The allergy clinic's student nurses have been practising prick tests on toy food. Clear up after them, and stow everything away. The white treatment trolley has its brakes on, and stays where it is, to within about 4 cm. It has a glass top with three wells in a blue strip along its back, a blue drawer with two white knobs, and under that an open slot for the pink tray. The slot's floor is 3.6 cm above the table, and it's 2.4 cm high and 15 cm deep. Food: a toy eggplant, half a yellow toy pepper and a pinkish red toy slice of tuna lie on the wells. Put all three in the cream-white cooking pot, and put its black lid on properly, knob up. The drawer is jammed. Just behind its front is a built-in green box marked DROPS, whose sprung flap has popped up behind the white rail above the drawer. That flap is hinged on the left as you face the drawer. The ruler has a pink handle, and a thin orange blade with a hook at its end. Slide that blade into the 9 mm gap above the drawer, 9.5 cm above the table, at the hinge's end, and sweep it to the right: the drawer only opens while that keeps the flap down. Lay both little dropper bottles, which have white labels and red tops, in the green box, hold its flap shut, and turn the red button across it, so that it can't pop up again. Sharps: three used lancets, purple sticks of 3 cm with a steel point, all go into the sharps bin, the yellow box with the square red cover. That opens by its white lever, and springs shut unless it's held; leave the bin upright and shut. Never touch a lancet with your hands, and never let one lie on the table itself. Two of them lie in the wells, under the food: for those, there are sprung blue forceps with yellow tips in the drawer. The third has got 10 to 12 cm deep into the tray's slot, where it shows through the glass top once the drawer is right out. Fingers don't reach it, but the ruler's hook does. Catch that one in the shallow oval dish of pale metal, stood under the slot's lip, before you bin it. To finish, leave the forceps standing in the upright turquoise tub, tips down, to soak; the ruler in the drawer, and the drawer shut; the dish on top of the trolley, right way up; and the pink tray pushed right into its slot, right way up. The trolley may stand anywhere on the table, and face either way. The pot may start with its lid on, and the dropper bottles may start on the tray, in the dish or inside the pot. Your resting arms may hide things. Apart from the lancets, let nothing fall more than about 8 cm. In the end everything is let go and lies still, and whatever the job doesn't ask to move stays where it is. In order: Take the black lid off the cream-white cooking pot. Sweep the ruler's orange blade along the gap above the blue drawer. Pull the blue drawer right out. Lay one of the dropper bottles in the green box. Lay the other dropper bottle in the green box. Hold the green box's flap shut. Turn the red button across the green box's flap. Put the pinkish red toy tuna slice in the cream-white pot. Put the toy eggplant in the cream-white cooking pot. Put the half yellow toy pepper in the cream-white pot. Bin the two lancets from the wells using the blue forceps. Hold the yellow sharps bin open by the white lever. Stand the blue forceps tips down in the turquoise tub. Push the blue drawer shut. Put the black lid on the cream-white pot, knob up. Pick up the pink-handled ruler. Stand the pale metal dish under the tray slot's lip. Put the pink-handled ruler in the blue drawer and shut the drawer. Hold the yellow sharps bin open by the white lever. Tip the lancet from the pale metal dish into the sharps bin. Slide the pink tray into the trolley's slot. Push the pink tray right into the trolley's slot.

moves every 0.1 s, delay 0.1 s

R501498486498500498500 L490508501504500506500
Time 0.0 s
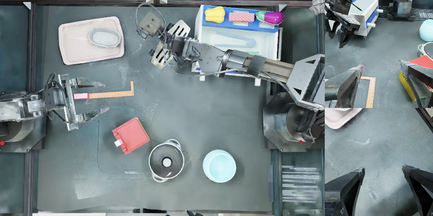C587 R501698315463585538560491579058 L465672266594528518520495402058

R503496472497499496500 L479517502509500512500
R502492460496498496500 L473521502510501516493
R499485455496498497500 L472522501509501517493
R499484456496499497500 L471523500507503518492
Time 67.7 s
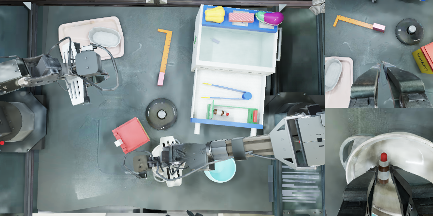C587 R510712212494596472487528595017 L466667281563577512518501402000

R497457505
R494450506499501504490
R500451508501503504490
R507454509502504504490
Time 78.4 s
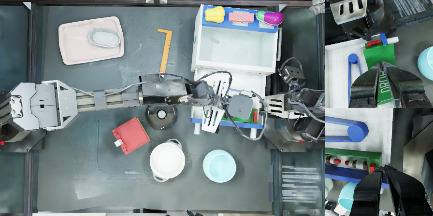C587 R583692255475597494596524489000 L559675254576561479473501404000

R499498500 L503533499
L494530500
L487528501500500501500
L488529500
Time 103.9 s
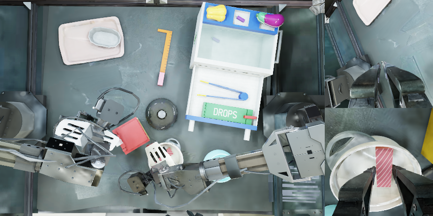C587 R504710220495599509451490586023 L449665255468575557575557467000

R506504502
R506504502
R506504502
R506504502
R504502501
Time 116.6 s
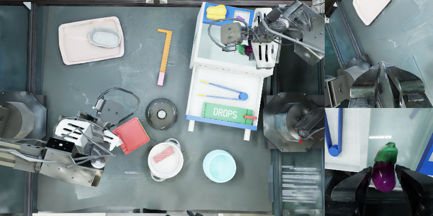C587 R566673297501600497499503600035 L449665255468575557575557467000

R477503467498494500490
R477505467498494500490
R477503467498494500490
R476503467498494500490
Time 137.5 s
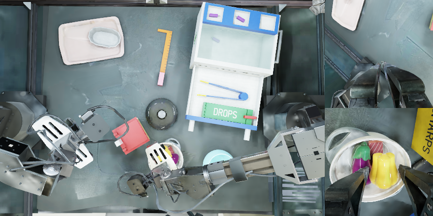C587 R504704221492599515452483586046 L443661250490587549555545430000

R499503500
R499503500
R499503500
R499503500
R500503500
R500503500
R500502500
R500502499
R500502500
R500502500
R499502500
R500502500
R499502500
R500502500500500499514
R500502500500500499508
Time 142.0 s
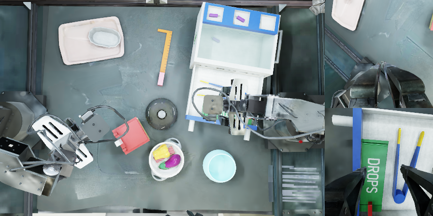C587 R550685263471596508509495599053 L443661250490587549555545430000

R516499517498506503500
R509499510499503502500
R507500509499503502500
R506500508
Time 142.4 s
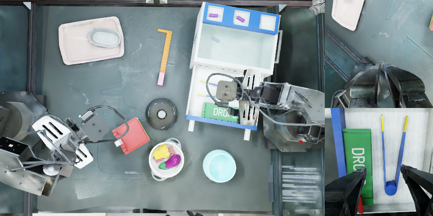C587 R555685267469595508515497599053 L443661250490587549555545430000

R507501510499503501500
R506501509499503501500
R504500507
R504500506499502501500
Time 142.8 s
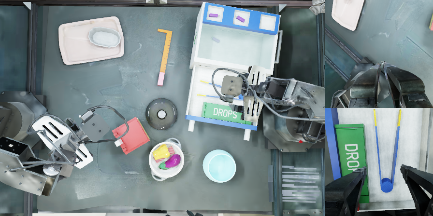C587 R558686270468594508519498598053 L443661250490587549555545430000

R504501507
R504500507499502501500
R502500504
R500500503
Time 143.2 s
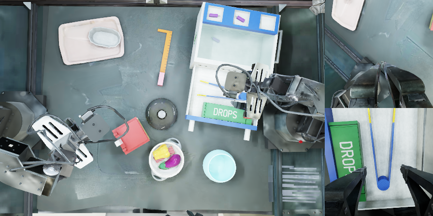C587 R559686271467594508521499598053 L443661250490587549555545430000

R499500502
R498500501
R498500501
R498500501
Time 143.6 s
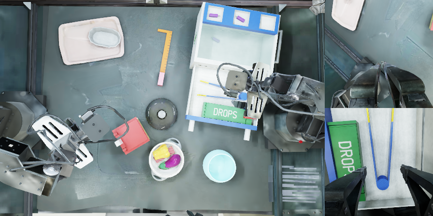C587 R560686271467594508521500598053 L443661250490587549555545430000

R498500501
R498499501
R498498502
R499498501
R498498501
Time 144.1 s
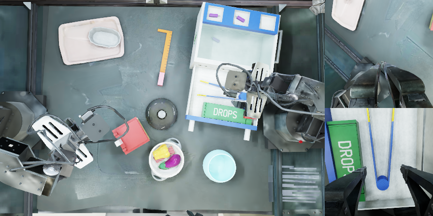C587 R560686271468594507521500598053 L443661250490587549555545430000

R498498501
R498498501
hold
hold
hold
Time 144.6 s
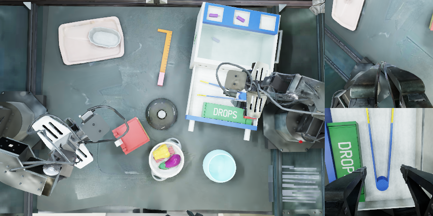C587 R559686272467594508521500598053 L443661250490587549555545430000

hold
R497509500500500499493
R494516500499500499493
R494517499499499499495
R496517497
R498517496
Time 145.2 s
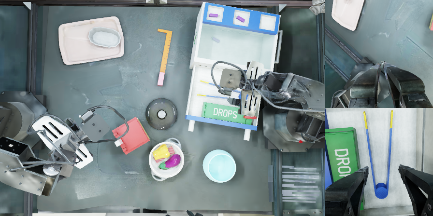C587 R556689273467594508522500598046 L443661250490587549555545430000

R500516496
R501514496
R502513496
R501513496
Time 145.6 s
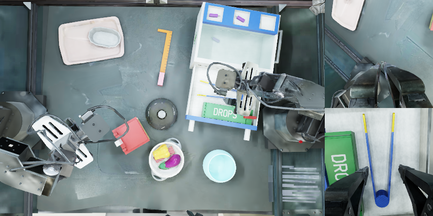C587 R555693273467594508522500598046 L443661250490587549555545430000

R501513496
R501513496500499499500
R503510495
R504507495
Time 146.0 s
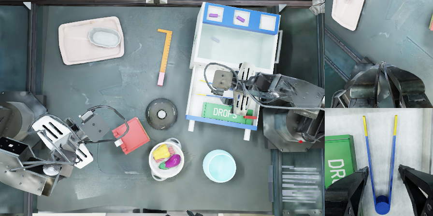C587 R553695274466594508521499598046 L443661250490587549555545430000

R505505496
R506505496
R506505496
R506505496
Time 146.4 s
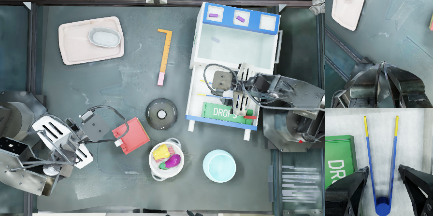C587 R553696273466594508521499598046 L443661250490587549555545430000

R504503497
R502502498
R501501498
hold
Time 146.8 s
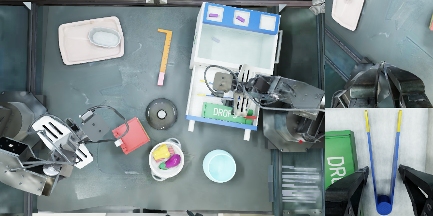C587 R554697272468594507521500598046 L443661250490587549555545430000

hold
hold
hold
R500500501500500500477 L510504496501506506500
R500499501500500501477 L520508493502511511500
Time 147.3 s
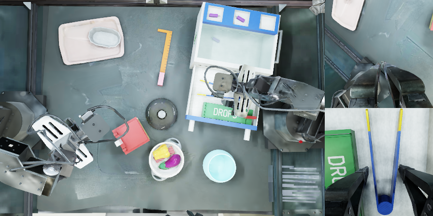C587 R555697272468594507521500598041 L444662250490587549554546429000

R500500501500500501487 L526510491503513514500
R500500501500500500495 L527509490504513514500
L527508490504513513500
L527508491503514513500
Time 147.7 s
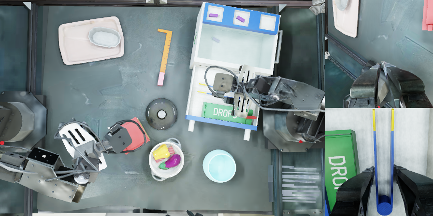C587 R554697272467594507521500598027 L453666247483582554531557424000

R499486501500500501506 L527507490503514513500
R498472502 L526507490503514513500
R497461506500501500500 L526507490504514513500
R499459510500503498500 L526506490503513513500
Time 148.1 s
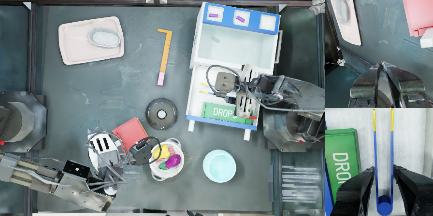C587 R555690272468594506520500598027 L463670244479577561505563422000

R502461514498504494500 L527506491503513513500
R504464516497505491500 L527506490503513513500
R505465519497506491500 L527505490504514512500
R505464519497506491500 L526505490504514512500
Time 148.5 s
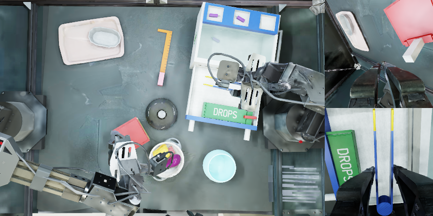C587 R557680276476597505524501597027 L471673241476571566483564425000

R507465522497506491500 L517501493502509507500
R508467524497506491500 L508498496501503502500
R510472528497506491500 L502495498
R511475531497505491500 L501494499
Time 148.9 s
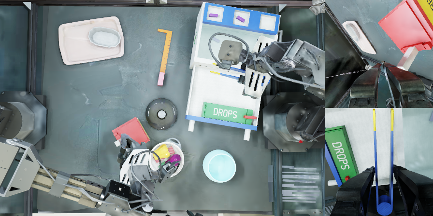C587 R560670283488599501531503595027 L476675239476567570470564429000

R513482534497505491500 L501495499
R514487535498505491500 L500495499
R514491536498505491500 L500494499
R514493536498505491500 L499493500499500498500
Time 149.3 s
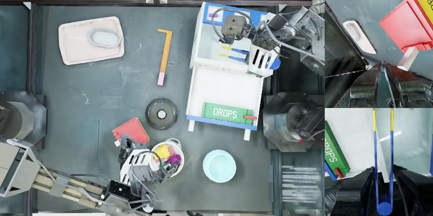C587 R566665296502600497538502592027 L476674239476567570470564429000

R515495537497505491500 L499494500
R515496536497505491500 L499494500
R509496524499503495500 L499494500
R508495522500503496500 L499494500
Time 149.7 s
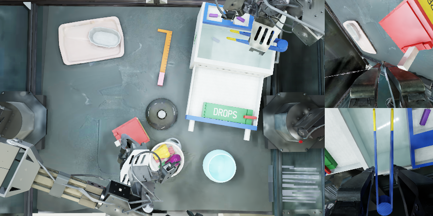C587 R572665307512599492544502590027 L476674239476567570470564429000

R507495522499502495500 L499494500
R509495523499503495500 L499496500
R506494517500502497500 L499498500
R505494513500502497500
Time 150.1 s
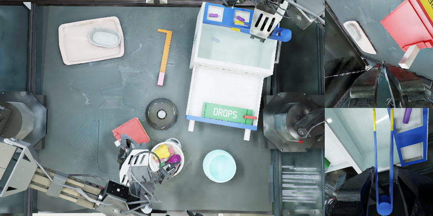C587 R574665313517598489547501588027 L476673239477568570471564429000

R505495512500501497500
R505496512
R505495511501501498500
R504495511501501498500
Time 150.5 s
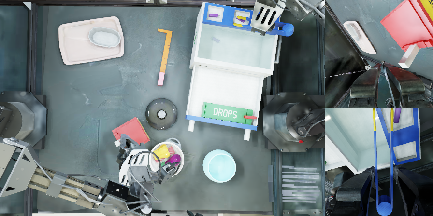C587 R576665316520597488548501588027 L476673239477568570471564429000

R503495510500501498500
R504495510500501498500
R503495509
R502494506
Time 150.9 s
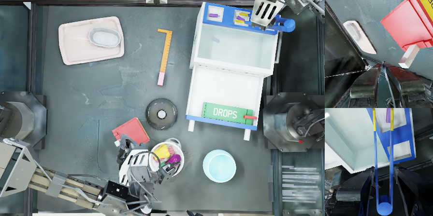C587 R577665318523596486549501587027 L476673239477568570471564429000

R501494503
R500494502
R499494502
R500494503
R500495502
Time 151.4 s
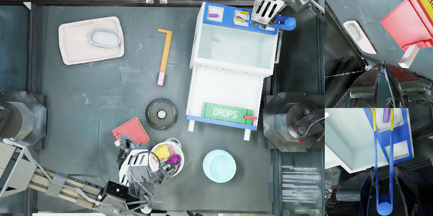C587 R577665319523596486549500587027 L476673239477568570471564429000

R500497501
R500498501
R500498500
R500498500
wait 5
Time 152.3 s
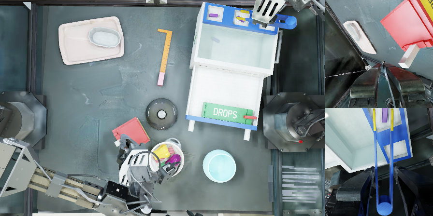C587 R577664320523596487549500587027 L476673239477568570471564429000

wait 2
R506503497502501502500 L499513498500500501500
R513506494503501503500 L498525494501500502500
R513511494502501502500 L495530492502500501500
R508516495 L492533489503500501500
R503521496 L486521488504500496500
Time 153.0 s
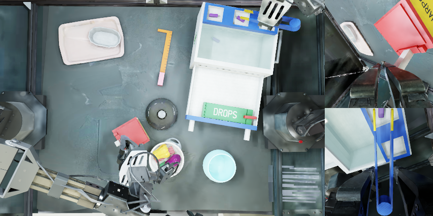C587 R580665319520598491550498587027 L475678237478568570473565429000

R502522497497500499500 L481511487506501491500
R501517497497500499500 L478506485508501487500
R501514496497500498500 L478504485509502485500
R501510496497500498500 L480508488509502486500
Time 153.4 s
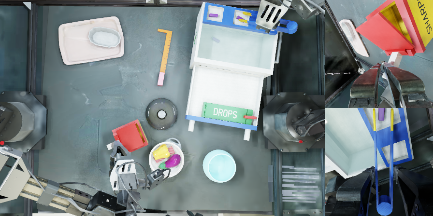C587 R580668319519598491550498587027 L469682233486564575482573434000

R501509497497500499500 L484511490508502488500
R501509497497500499500 L487511492506501491500
R502508497497500499500 L492508494504501495500
R501506498 L493508496503501497500
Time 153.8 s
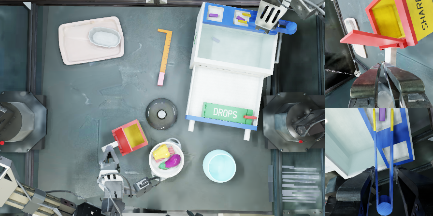C587 R580670319520597490550499587027 L464685230496559581494581441000

R500503499 L495509498503500498500
L494510497503500498500
L494511497503500498500
L495512497503501498500
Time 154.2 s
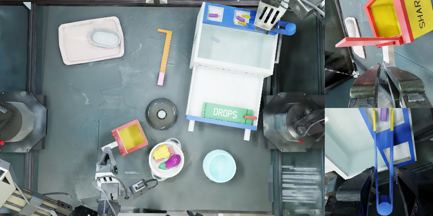C587 R580671318520597489550500587027 L463686229499557582498582443000

R500500500 L495513498503501499500
L496511499
L497509500502500502500
L497508501502500502500
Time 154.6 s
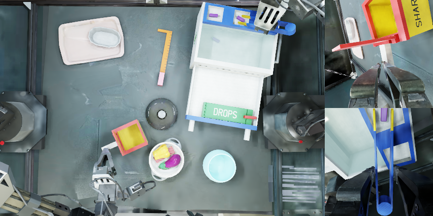C587 R580671318520597489550500587027 L462687228501557582500582443000

L498508501502500502500
L498508501502500502500
L498508501502500502500
L498506501
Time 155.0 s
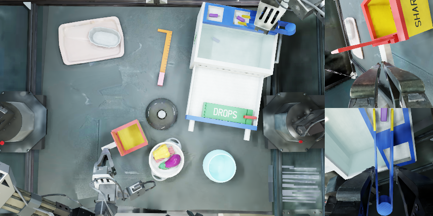C587 R580671318520597489550500587027 L462688228501556583500583444000

L499503500
hold
hold
hold
